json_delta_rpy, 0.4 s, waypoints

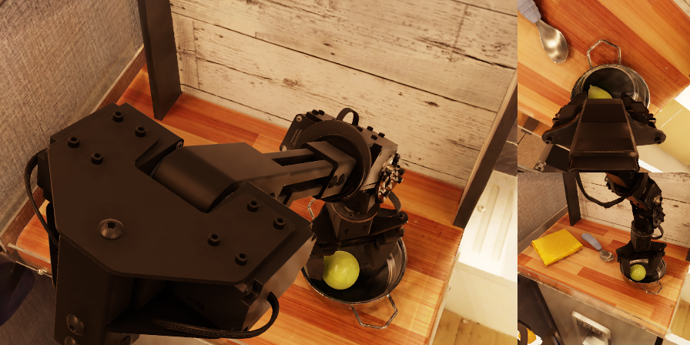R 301 -66 31, 1 0 -100, 60 -80 0, 44. Camera -6 -124 605, 51 24 -82, 42 -91 0

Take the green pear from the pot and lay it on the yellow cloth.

{"arm": {"position": {"x": -1.8, "y": -3.0, "z": -6.6}, "rotation": {"roll": 0.3, "pitch": 1.3, "yaw": 0.2}}}
